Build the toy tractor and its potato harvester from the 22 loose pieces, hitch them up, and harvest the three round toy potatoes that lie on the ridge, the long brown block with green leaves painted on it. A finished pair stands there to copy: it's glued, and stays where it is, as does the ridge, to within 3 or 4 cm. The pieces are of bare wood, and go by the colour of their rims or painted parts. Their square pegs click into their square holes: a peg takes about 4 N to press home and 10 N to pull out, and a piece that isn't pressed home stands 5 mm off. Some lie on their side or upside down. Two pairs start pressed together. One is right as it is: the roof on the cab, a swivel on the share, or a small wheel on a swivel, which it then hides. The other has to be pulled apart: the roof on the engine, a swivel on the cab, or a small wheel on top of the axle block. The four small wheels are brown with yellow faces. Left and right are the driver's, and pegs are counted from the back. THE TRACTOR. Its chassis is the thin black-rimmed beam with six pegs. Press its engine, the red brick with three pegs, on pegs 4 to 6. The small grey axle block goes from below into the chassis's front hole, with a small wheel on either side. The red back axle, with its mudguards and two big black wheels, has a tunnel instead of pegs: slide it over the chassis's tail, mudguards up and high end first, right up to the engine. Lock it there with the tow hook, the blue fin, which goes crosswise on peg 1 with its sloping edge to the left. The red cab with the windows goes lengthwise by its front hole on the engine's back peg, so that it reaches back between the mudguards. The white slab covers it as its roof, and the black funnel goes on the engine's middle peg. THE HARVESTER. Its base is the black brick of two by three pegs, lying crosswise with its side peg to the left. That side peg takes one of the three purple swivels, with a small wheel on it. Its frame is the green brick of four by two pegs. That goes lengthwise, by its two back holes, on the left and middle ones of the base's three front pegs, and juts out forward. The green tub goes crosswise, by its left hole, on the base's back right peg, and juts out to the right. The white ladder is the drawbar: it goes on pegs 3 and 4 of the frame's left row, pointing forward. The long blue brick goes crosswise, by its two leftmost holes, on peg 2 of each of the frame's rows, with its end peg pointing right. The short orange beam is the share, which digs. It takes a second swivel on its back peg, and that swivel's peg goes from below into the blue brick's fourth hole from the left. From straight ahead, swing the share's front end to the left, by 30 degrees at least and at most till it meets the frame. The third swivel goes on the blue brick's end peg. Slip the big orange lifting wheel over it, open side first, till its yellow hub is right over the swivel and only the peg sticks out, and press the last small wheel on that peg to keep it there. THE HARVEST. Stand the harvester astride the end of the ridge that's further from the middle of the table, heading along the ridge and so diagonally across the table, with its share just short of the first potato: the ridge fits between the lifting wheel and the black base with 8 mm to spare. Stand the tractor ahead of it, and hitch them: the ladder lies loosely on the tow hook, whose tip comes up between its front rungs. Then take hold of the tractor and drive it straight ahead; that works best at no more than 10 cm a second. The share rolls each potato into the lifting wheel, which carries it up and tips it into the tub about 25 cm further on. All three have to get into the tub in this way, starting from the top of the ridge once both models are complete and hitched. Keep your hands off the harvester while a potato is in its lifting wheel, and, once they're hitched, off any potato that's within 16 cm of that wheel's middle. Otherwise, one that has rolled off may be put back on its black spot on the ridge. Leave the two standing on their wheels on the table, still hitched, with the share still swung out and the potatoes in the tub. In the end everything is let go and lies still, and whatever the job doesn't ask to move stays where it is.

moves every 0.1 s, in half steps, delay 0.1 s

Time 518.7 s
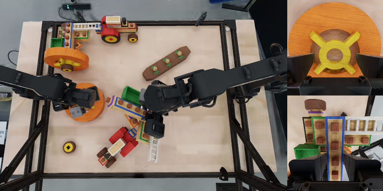C579 R498652259446581477484463408032 L429694278500600500597500526078

L498510501
L498504501499500502460
L498502499499500502460
L501500498500500500460
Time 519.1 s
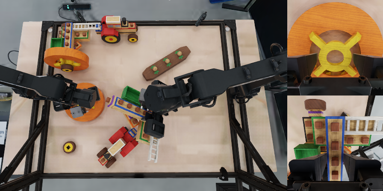C579 R498652259446581477484463408032 L428695279500600500596500527063

L500500500500500500460
L500500500500500500460
L500500500500500500460
hold
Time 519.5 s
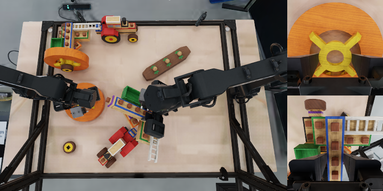C579 R498652259446581477484463408032 L428695279500600500596500526060

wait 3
L504466499499500498490
L511430497499500496490
L526402495498500487490
L533394493495500480490
L533386493495500474490
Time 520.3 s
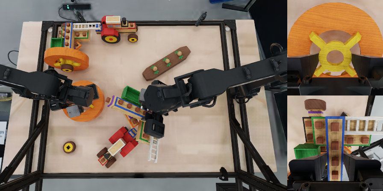C579 R498652259446581477484463408032 L432681278505600499596495526060

L524386495495500476490
L516384496495500476490
L509382498495500474490
L498382499494500471490
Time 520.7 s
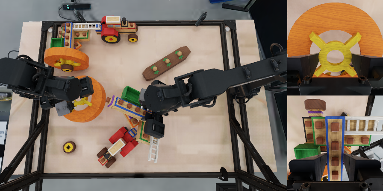C579 R498652259446581477484463408032 L437659277523597495594479527060

L489384501493500473490
L489392501490496470490
L494398500485492466490
L514426494480488469490
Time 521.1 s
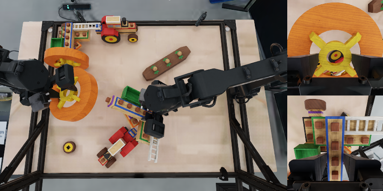C579 R498652259446581477484463408032 L436636277542590491588462530060

L531448488477484472490
L534480489480486482490
L531494493485490487490
L529504492486494490490
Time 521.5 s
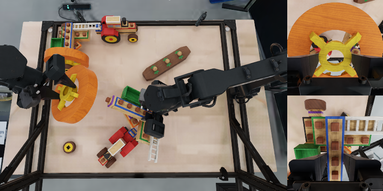C579 R498652259446581477484463408032 L442628275557580484577454544060

L529502492486492490490
L525502493488494492490
L524504495490494493490
L526506495488492492490
